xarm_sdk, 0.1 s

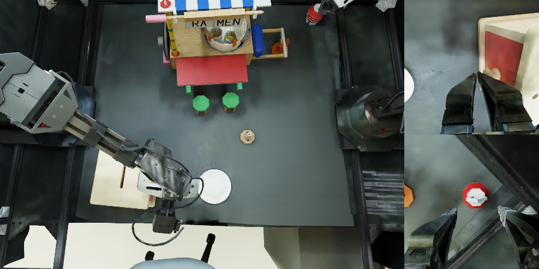R 349 -348 93, 24 24 -94, 72 -69 0, 59. L -201 141 57, 3 30 -95, 8 95 30, 0. Camera -239 26 818, 22 1 -97, 2 -100 -1
right.set_servo_cartesian([349.5, -347.7, 92.9, 179.9, -19.9, 46.1])
right.set_gripper_position(840)
left.set_servo_cartesian([-200.5, 140.7, 57.0, 162.5, 0.1, 175.0])
left.set_gripper_position(0)

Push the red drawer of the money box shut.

right.set_gripper_position(850)
left.set_servo_cartesian([-199.2, 144.7, 56.7, 162.1, 0.3, 175.3])
